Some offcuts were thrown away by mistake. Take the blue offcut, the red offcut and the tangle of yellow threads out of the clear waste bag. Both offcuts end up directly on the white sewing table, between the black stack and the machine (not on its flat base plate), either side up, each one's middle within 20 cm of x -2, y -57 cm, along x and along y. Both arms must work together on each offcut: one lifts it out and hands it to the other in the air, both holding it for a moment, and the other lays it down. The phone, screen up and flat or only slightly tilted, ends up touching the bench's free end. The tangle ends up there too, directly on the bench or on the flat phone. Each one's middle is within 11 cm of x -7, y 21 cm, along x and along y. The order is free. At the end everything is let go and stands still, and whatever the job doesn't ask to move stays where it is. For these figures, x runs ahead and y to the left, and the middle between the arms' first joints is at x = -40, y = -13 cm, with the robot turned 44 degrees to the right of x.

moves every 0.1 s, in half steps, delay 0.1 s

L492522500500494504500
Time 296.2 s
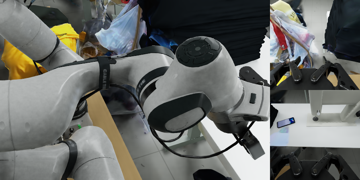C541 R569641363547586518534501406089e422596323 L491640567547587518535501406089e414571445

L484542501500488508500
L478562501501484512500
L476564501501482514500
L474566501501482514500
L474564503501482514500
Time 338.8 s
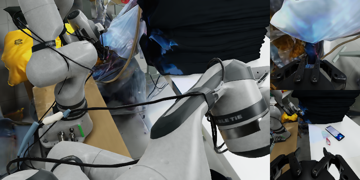C541 R565648399488571569598499518090e474597283 L457737587530591530591482464033e415591506

R484494499498494500500 L493468444485506517490
R486496501 L489466441485506517490
R486494501498494498500 L493462438485506517490
R486492501 L493462440485508517490
R484492501498494500500 L491464441487508515490
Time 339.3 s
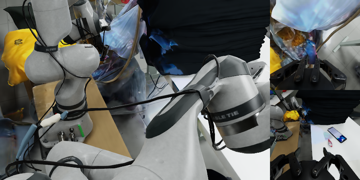C541 R561646400486572568597498522090e474598283 L456728571517597515591491460033e435576490

R486494501 L493462442487510513490
R486494501498494498500 L495462440489510511490
R486492501 L497458442489510509490
R484492501500494500500 L499458440492512508490
R486494501 L501458442492516506490
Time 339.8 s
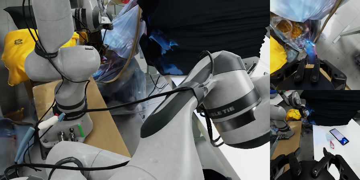C541 R557645401484573567596497526090e473598282 L455718556508600504588495452033e442569471

R486494501498494500500 L505458444494514504490
R486492503498494498500 L507456444496516502490
R484492503500494498500 L509454444496518500490
R486492501500496500500 L509454444496516498490
R484494501500494500500 L509454448496518496490
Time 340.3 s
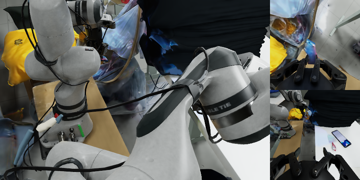C541 R554643401482573566595497531090e473599282 L456706542506600498579494440033e447568449

R486492501 L509454446498518496490
R486492503500494500500 L509454446498518494490
R484492501500494500500 L509454446498518494490
R484492503498494500500 L511454447498520494490
R486490503498494498500 L511454449498520496490
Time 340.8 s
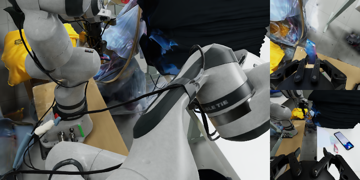C541 R550642402479574564594496535090e473600281 L459694528511599495567489427033e446573425

R486490503 L511454447498518496490
R486492501500494500500 L507456448496518496490
R484492501 L507456448498518496490
R484492503500494500500 L507454448498518496490
R484490503 L507454446498518496490
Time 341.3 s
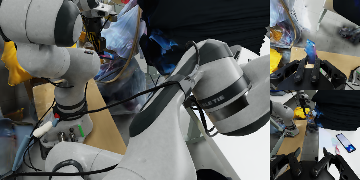C541 R547640402477575563592495539090e473601280 L463682515515598491552484416033e441583406

R484492503500494500500 L505456448498518496490
R484492503500494500500 L507456450498518496490
R484492503498494500500 L509456448498520496490
R486490503498494498500 L509456448498520496490
R486490501 L511458447498520496490
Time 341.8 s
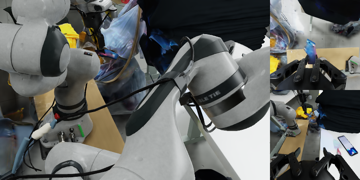C541 R543638403475575561590495543090e473601280 L467670501518597486535480408033e434595393

R484492501500494500500 L513460445498520496490
R484492501 L513462447498520496490
R484492503500494500500 L517464447498520496490
R484492503500494500500 L519466445498522494490
R484492503500494500500 L521466445498522494490
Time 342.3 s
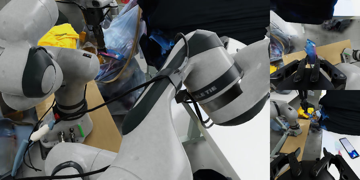C541 R540637404474576559588494547090e473602280 L471660486520596480514477404033e425605387

R486490503500494500500 L521468445498522494490
R484490503498494500500 L523470445498522494490
R484492503498494500500 L523472445498522496490
R484492503500494500500 L525476445498522496490
R484492503500494500500 L529476445498524494490e476514501
